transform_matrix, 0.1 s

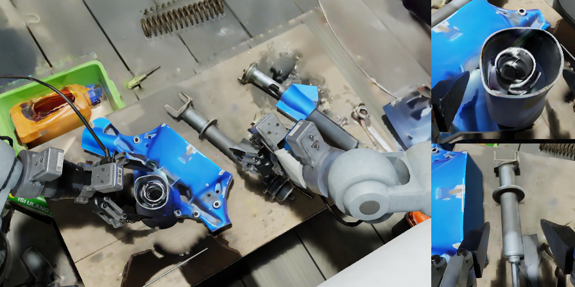R 369 -148 108, 67 22 -71, 30 -95 0, 52. L 367 50 92, -36 -68 -64, -89 46 0, 88. Camera 118 54 967, 30 -17 -94, -50 -87 0
right matrix: 0.674 0.305 0.673 0.369 0.213 -0.952 0.218 -0.148 0.708 -0.004 -0.707 0.108; gripper: 0.052
left matrix: -0.295 -0.886 -0.357 0.367 -0.573 0.463 -0.676 0.050 0.764 0.005 -0.645 0.092; gripper: 0.088

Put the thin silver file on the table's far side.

right matrix: 0.674 0.303 0.674 0.369 0.212 -0.953 0.217 -0.148 0.708 -0.004 -0.706 0.108
left matrix: -0.297 -0.885 -0.358 0.369 -0.571 0.465 -0.677 0.049 0.766 0.003 -0.643 0.094; gripper: 0.089
